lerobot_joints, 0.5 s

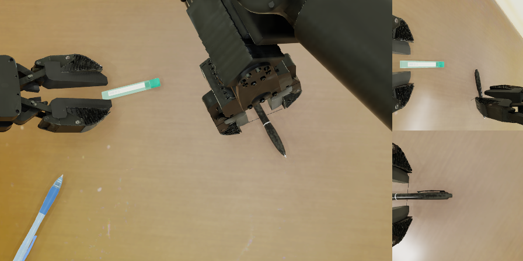R joints -53 -22 68 -70 -102 74 -48, 389 -101 21, 0 0 -100, 52 -85 0, 32. L joints -9 32 -28 -78 2 2 -51, 407 110 14, 23 -76 -60, -96 -30 0, 23. Camera 156 -196 846, 24 20 -95, 9 -98 -18
{"right_j1.pos": -52.8, "right_j2.pos": -21.7, "right_j3.pos": 67.9, "right_j4.pos": -69.5, "right_j5.pos": -102.2, "right_j6.pos": 74.1, "right_j7.pos": -48.3, "right_grip.pos": 39, "left_j1.pos": -9.3, "left_j2.pos": 32.0, "left_j3.pos": -27.8, "left_j4.pos": -77.8, "left_j5.pos": 2.3, "left_j6.pos": 2.3, "left_j7.pos": -51.4, "left_grip.pos": 28}

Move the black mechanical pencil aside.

{"right_j1.pos": -54.3, "right_j2.pos": -22.3, "right_j3.pos": 71.6, "right_j4.pos": -69.7, "right_j5.pos": -103.2, "right_j6.pos": 71.6, "right_j7.pos": -46.9, "right_grip.pos": 6, "left_j1.pos": -9.3, "left_j2.pos": 32.0, "left_j3.pos": -27.8, "left_j4.pos": -77.8, "left_j5.pos": 2.3, "left_j6.pos": 2.3, "left_j7.pos": -51.4, "left_grip.pos": 27}
